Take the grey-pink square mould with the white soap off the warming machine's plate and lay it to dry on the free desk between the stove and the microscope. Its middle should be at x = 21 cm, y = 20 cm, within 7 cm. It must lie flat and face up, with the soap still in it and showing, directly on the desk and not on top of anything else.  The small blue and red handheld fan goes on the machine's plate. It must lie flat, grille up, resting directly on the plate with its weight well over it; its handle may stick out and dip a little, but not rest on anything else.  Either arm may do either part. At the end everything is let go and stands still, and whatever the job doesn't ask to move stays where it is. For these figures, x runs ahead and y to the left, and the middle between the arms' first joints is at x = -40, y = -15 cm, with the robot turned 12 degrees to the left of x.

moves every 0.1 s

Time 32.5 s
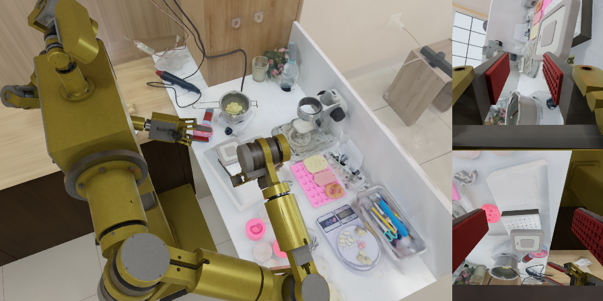C557 R517743377488595529408500462082e539684281 L482753426596528501473591469036e328735454

L492499492504502500500e492493497
L496499495e495496498
L498500498e498498499
hold
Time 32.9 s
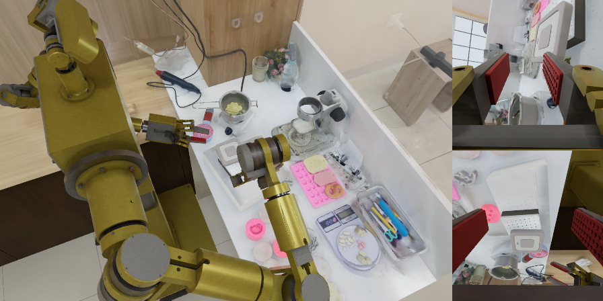C557 R517743377488595529408500462082e539684281 L481753425596529501473592472036e326733453

hold
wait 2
L501504500502500499500e501501501
L501513498509500499500e503502501
L501523496515501499500e505504499
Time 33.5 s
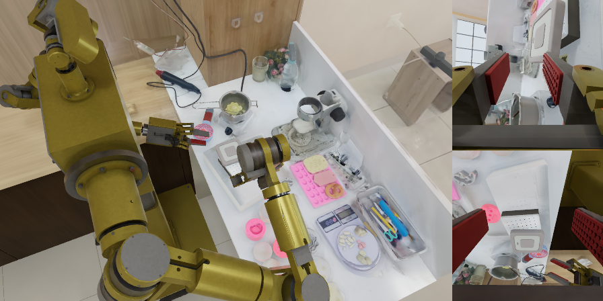C557 R517743377488595529408500462082e539684281 L481757424596527503474594481036e327734453

L501528493517502498500e506504498
L500528492516503498500e506503498
L499520494510502499500e504502499
L499509498504501500500e502501500
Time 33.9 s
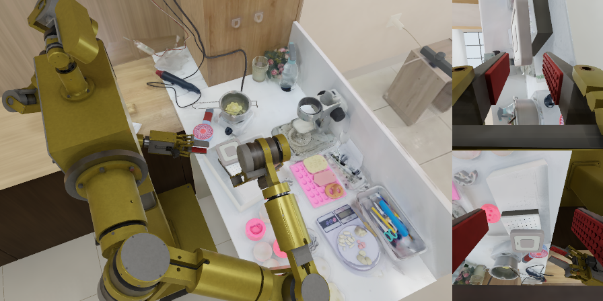C557 R517743377488595529408500462082e539684281 L480766421597525504475597499036e329735452

hold
hold
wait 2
L506500502500500501500
L512500504500500503500
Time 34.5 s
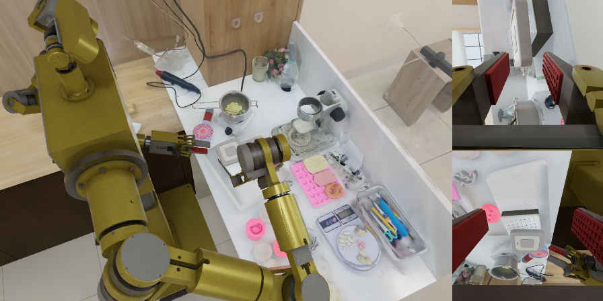C557 R517743377488595529408500462082e539684281 L482767421597525504475597500036e329735451

L514500505499499504500
L513500505499499503500
L510500504e506499488
L510502502500499501500
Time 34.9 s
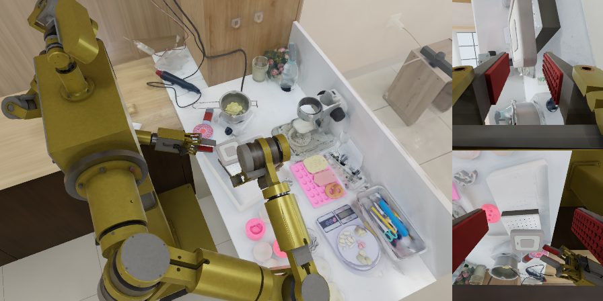C557 R517743377488595529408500462082e539684281 L487767423595530505470596499036e331733443

L512504500
L510502501499500501500e511509504
L510503501e511511508
L512503499
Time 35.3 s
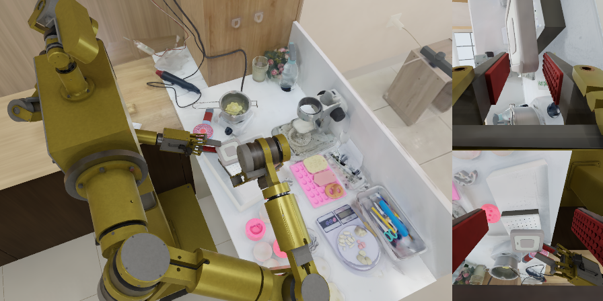C557 R517743377488595529408500462082e539684281 L491768423595531505469595499036e335736442

L509502500
L504501501500500501493
L501500500500500501493e503504505
L500500500500499500487e503505508
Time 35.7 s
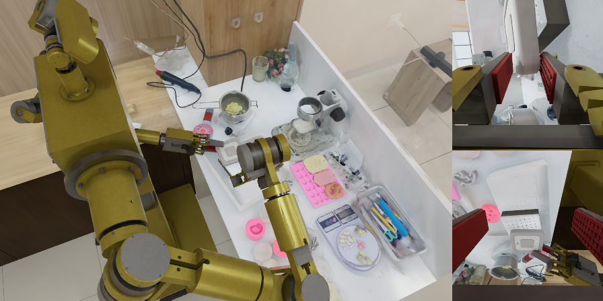C557 R517743377488595529408500462082e539684281 L493769424595532505468595498028e337737442

L501499499500500499487
L500500500500500500487
L500500500500500500488
L500500500500500500493
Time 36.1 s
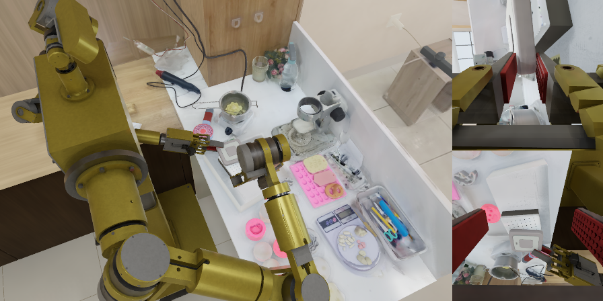C557 R517743377488595529408500462082e539684281 L494768423595531505469595498020e338737443

L500500500500500500489
L500500500500500500493
L500500500500500500493
L501495501500500500493
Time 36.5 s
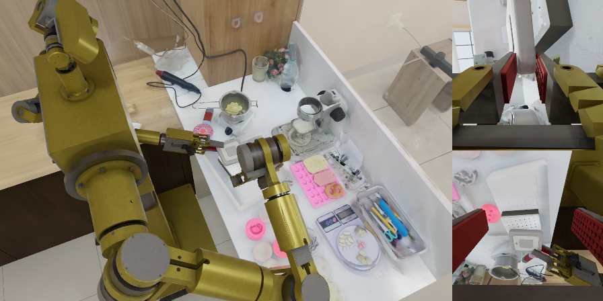C557 R517743377488595529408500462082e539684281 L494768424595531505469595498019e338737443

L502488502
L501490502
L502491503e503504506
L504489504500500500490e505507508
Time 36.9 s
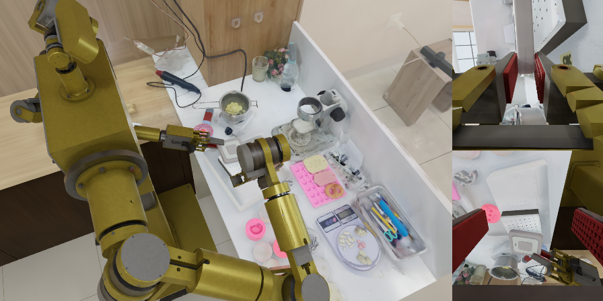C557 R517743377488595529408500462082e539684281 L495764424595531505469595498016e338737441

L505487504500501500493
L505487505500500500491
L505487505499500500491
L504489504499500500495e507506506
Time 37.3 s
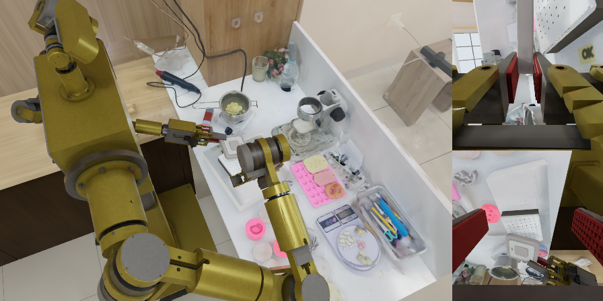C557 R517743377488595529408500462082e539684281 L496759427595532505468595499014e339738441

L502494502499499500495e506506508
L501497500500500499495
hold
hold
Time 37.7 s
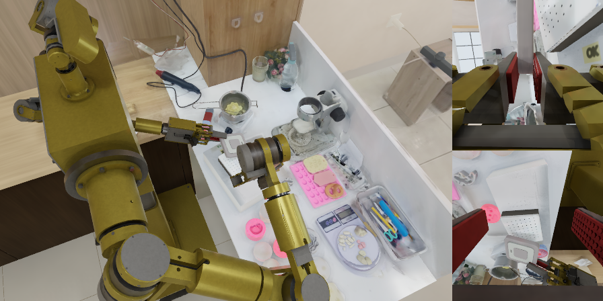C557 R517743377488595529408500462082e539684281 L497758427595531505469595499014e340739443

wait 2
L502500501e502501500
L505500504498499500490e507505504
L510500508497499500490e513510510
L515499511496499500490e519514515
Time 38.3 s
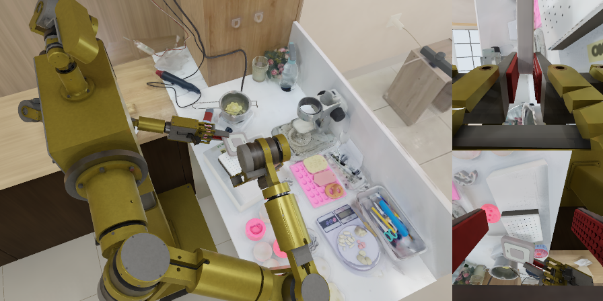C557 R517743377488595529408500462082e539684281 L500759429595532505468595495014e344742446

L520499514495499501490e525517520
L524499514494499501490e531518525
L526498514493500501490e535518529
L528498514493501501490e539516533
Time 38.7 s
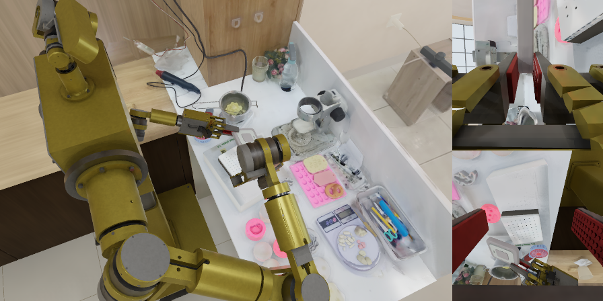C557 R517743377488595529408500462082e539684281 L509759435594535502466593485013e358749457

L530497513494502502490e544514535
L530497511495503504490e549511537
L529495509495503505490e551506539
L528493507496504505490e552501539
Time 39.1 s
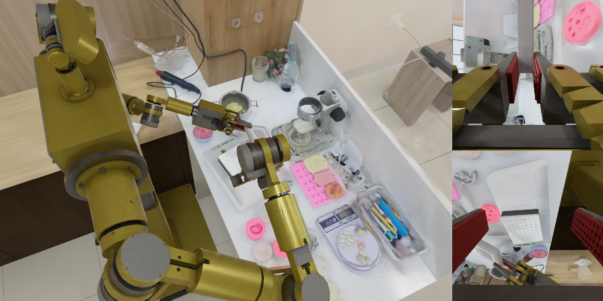C557 R517743377488595529408500462082e539684281 L521759440591542496458588479013e377753472

L525493505498505505490e550496539
L522492505499506506490e549491539
L518491505500506507490e547487537
L515490506501506506490e543484534
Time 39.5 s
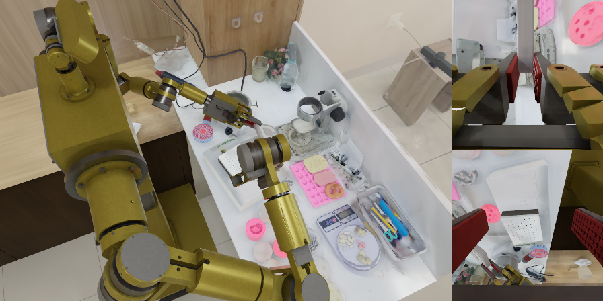C557 R517743377488595529408500462082e539684281 L529757441585551487447583480013e397749488

L511490506502505506490e538482531
L507491507503504506490e534481527
L505491505503504505490e528482523
L504492506502504504490e521484519
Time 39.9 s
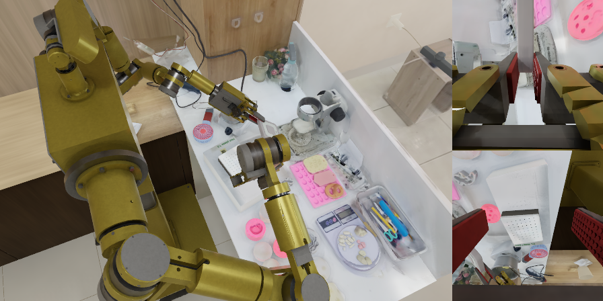C557 R517743377488595529408500462082e539684281 L531755443579559484439578487013e410742498

L502493505502503503490e515488514
L501496504e509493507
L501498501e503498503
hold
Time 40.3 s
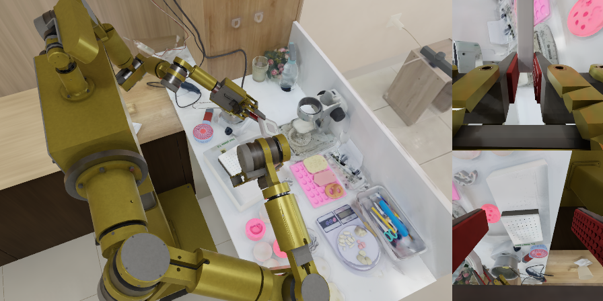C557 R517743377488595529408500462082e539684281 L532753445578561483437577489013e414739502

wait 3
L504502505e502499500
L513506518503498502490e506496501
L525511537507496504490e514492500
L535513552508495505490e519488501
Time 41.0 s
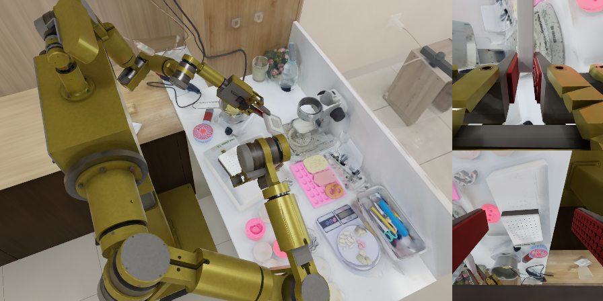C557 R517743377488595529408500462082e539684281 L537756453576564488435576492013e416737502

L539516566507493507490e522485502
L538516574506492508490e525482501
L534515576503492510490e526480500
L528514570498492511490e527478499
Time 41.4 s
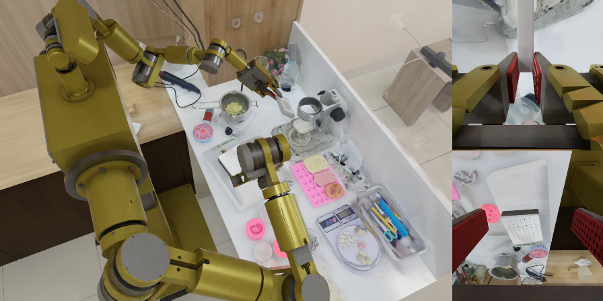C557 R517743377488595529408500462082e539684281 L553765486565576502425565489013e428729502

L522512559494493510490e526477498
L515512545491495509490e523478497
L510510529488497508490e521479497
L507508514487499506490e518480496
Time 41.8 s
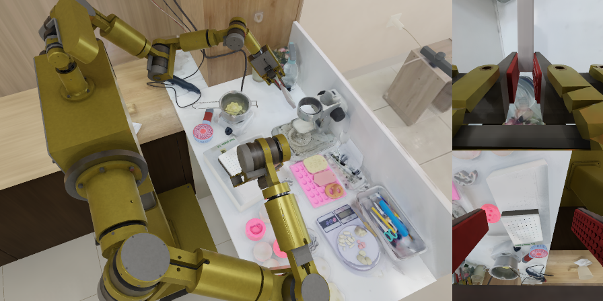C557 R517743377488595529408500462082e539684281 L558771503555583494418552477013e437720501

L505505504488500504490e514484496
L504502498490500502490e511488497
L502500497494500501490e506493498
Le503497499
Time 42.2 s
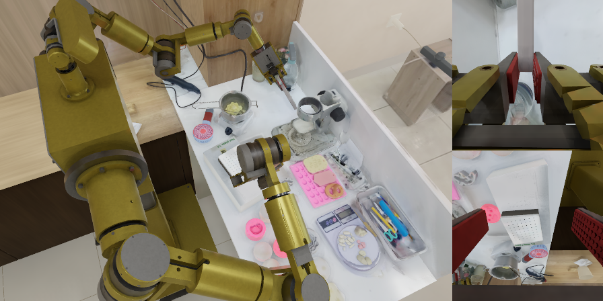C557 R517743377488595529408500462082e539684281 L560772503552584484416547471013e441716500

hold
hold
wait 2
L501506500
L501511500
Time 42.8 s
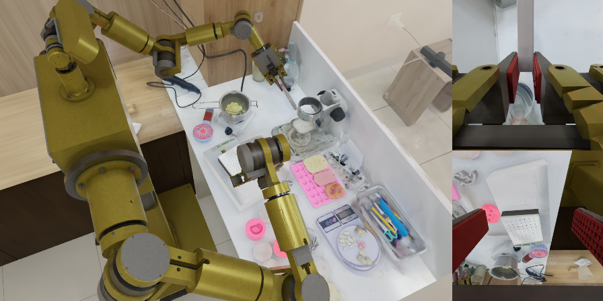C557 R517743377488595529408500462082e539684281 L560774503552584484416547471013e441716500

L500512499
L500510499
L500506500499500500514
L499502500499500500513
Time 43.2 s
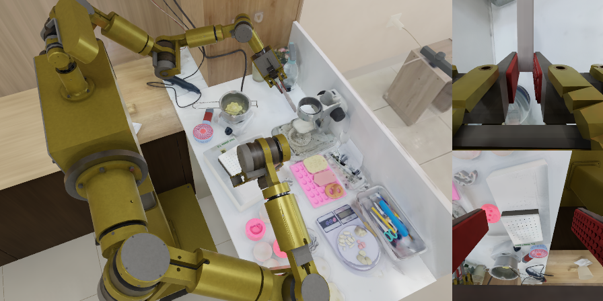C557 R517743377488595529408500462082e539684281 L560777502552583483416547471018e441716500

L500501500500500500525
L501502501500500500517e499498507
L496505499500500500511e494504507
L490508498
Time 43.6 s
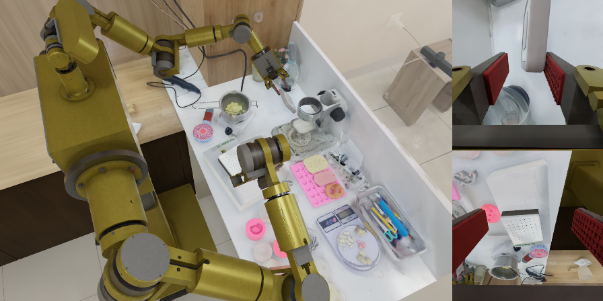C557 R517743377488595529408500462082e539684281 L559778502553583483417547471038e439717501

L491508497
L492509497
L491509497
L492508498
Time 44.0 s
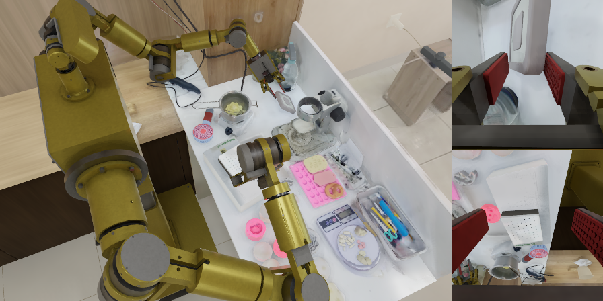C557 R517743377488595529408500462082e539684281 L556781501553583483417547471038e436722500

L493508498
L491510497
L493508498
L494508498
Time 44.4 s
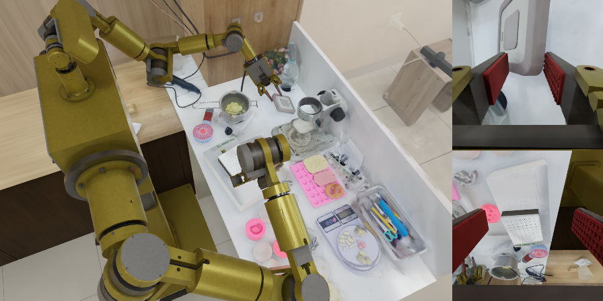C557 R517743377488595529408500462082e539684281 L553784500553583483417547471038e433725500

L493509497
L494507498
L495506498e494504504
L494507498
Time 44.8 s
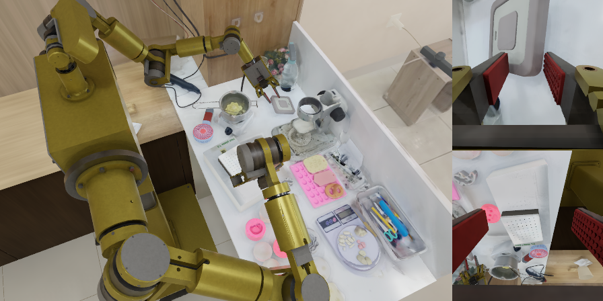C557 R517743377488595529408500462082e539684281 L551787499553583483417547471038e430727500

L494508499
L494504498
L493501498
L493501498
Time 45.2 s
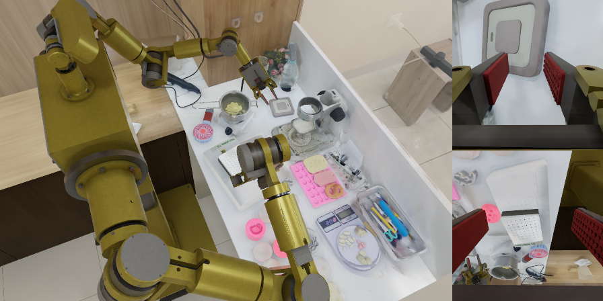C557 R517743377488595529408500462082e539684281 L548788498553583483417547471038e428729500

L493501498
L496500498
L498494499
L498489500
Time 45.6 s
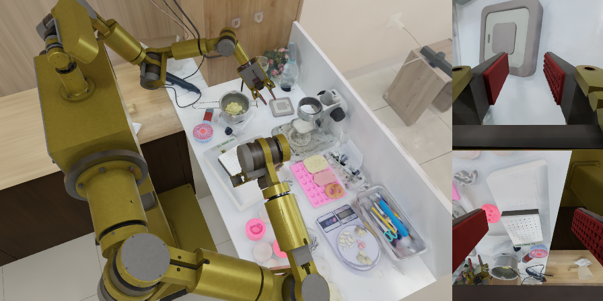C557 R517743377488595529408500462082e539684281 L546787497553583483416547471038e427730500

L499486500
L499488500
L500494501
hold
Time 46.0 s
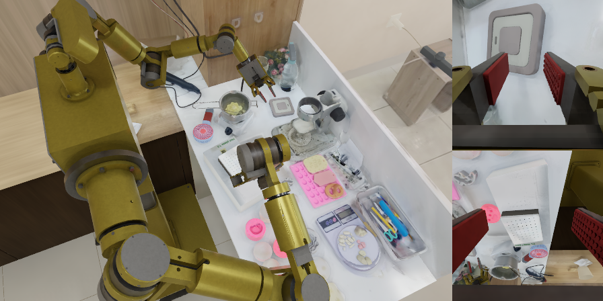C557 R517743377488595529408500462082e539684281 L546783497553583483417547471038e427730500

hold
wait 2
L500496498501500501500e503499497
L500485492503501502500e510496490
L500472486504503503500e518492482
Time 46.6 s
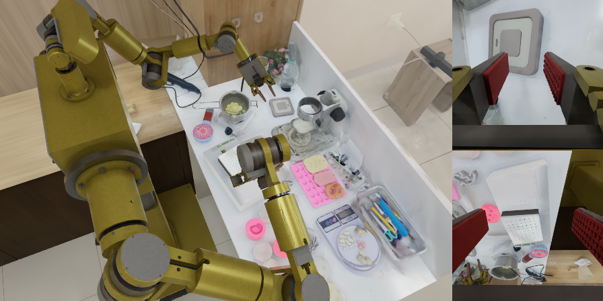C557 R517743377488595529408500462082e539684281 L545781496551585485415546473038e429729499

L498460482505503504500e524488475
L495453482506503504500e526485471
L492451482506502504500e525483469
L490455484505501504500e522483471
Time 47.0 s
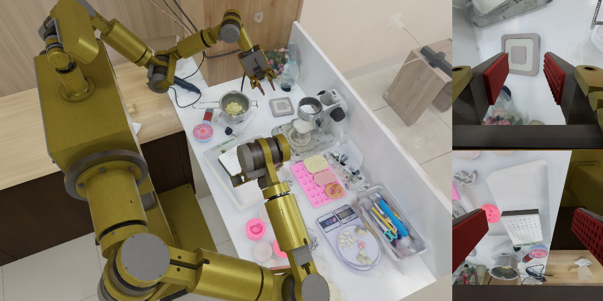C557 R517743377488595529408500462082e539684281 L541762489543590491411540480038e440723486

L490463487504500503500e517486477
L493477492e509491486
L498491496e503497494
L500498499
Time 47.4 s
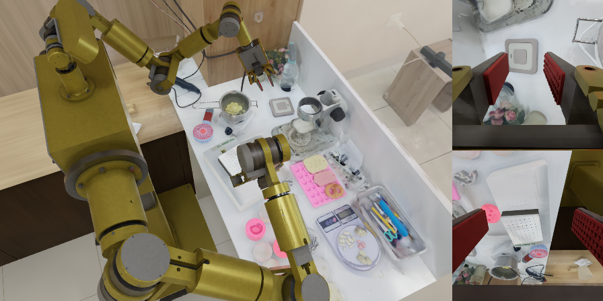C557 R517743377488595529408500462082e539684281 L539754486541591494410539481038e444719481

hold
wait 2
L497501497501501501500e500501499
L488501489503502502500e498504498
L476501480506503504500e495508496
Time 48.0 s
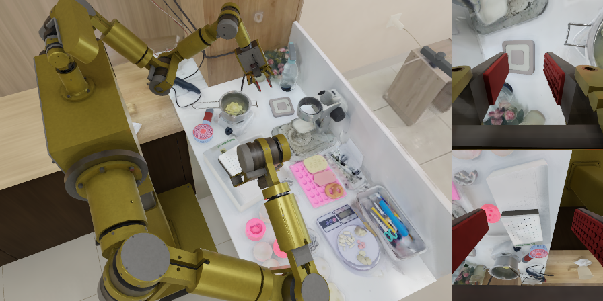C557 R517743377488595529408500462082e539684281 L535753483539592496409538484038e443720480

L465502472508505505500e493511493
L457502465509506505500e491513491
L450501461510507505500e490514489
L446501461510508505500e490514487
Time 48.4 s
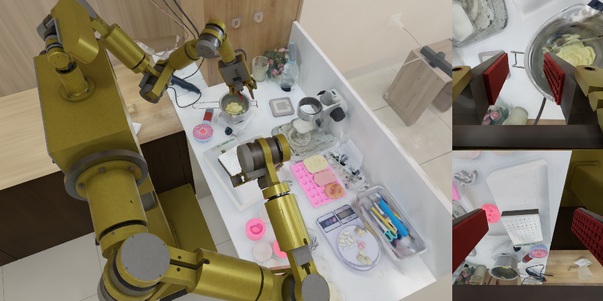C557 R517743377488595529408500462082e539684281 L516754469531595507405531497038e440726476

L445501463508507504500e489514486
L447501467506506503500e489513487
L453501474505506502500e490511488
L464500481503505502500e492508490
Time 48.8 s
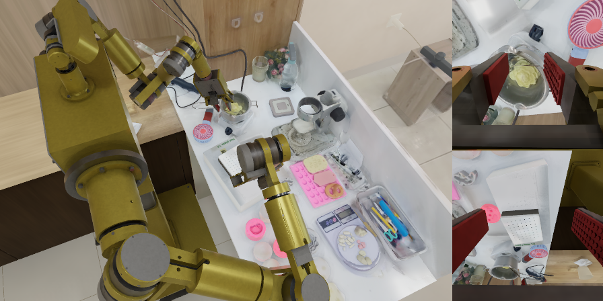C557 R517743377488595529408500462082e539684281 L495754457528595513404527508038e436730471

L479500489502503501500e495505494
L492500496e498502498
L498500499
hold
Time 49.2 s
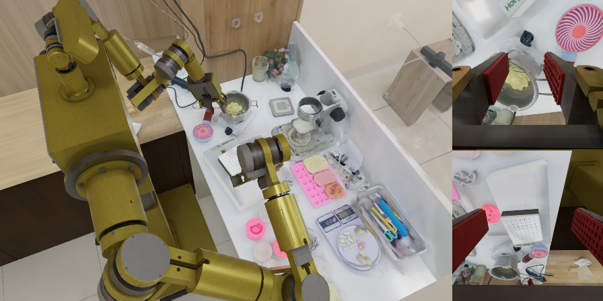C557 R517743377488595529408500462082e539684281 L491754455528595513404526510038e435731470

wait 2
L493514502502499503500e493506496
L476541505509496509500e477518487
L461558506515496513500e465525480
L465546503512498510500e469520483
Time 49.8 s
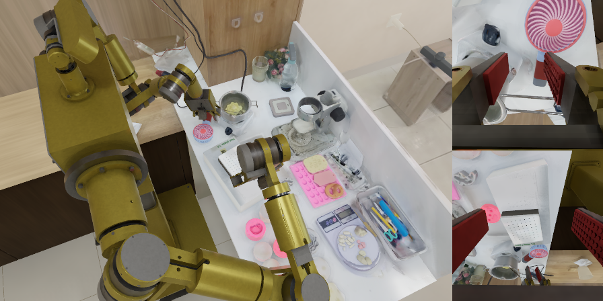C557 R517743377488595529408500462082e539684281 L480770457515595528401513508038e426738465

L483520500505499504500e485509492
L496504500
hold
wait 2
L499504505504501501511
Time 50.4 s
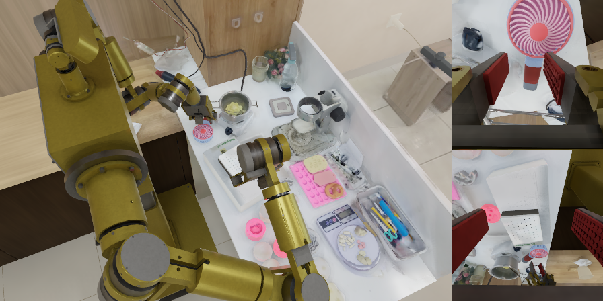C557 R517743377488595529408500462082e539684281 L478773457512594532401510508039e423740464

L498507510507502502511
L497508511509503503509
L497507510508502502500
L499508509507502501500
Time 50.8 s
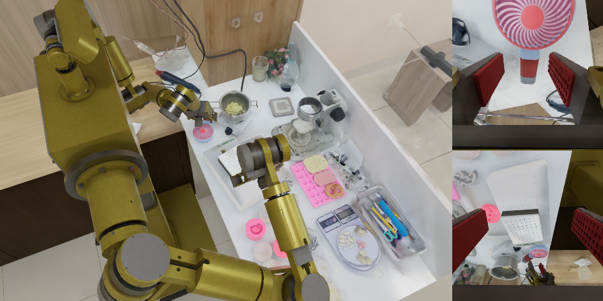C557 R517743377488595529408500462082e539684281 L477776461511590542401506512047e422740465

L500510509507502502500
L500511510507502502500e494503497
L501507507505501501500e493504494
L500508506504501501500
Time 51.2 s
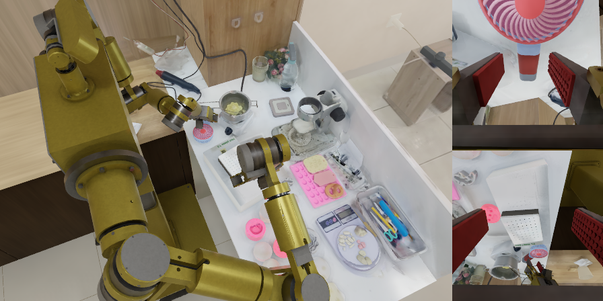C557 R517743377488595529408500462082e539684281 L477780465510587549401503515047e421741465

L501510507505501501500
L500512509505501502500
L501512508504501502500
L501511508504501501500e490505494
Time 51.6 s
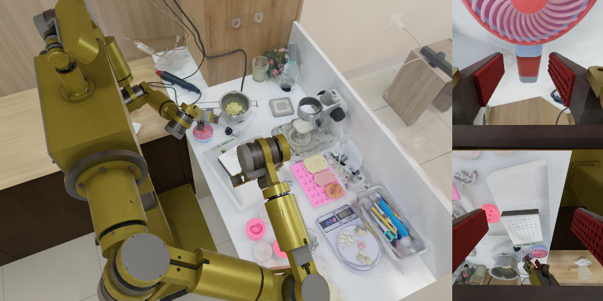C557 R517743377488595529408500462082e539684281 L478784469510583555401500517047e419742466

L501509507503501500500e488506491
L499511505
L500511506
L500511507
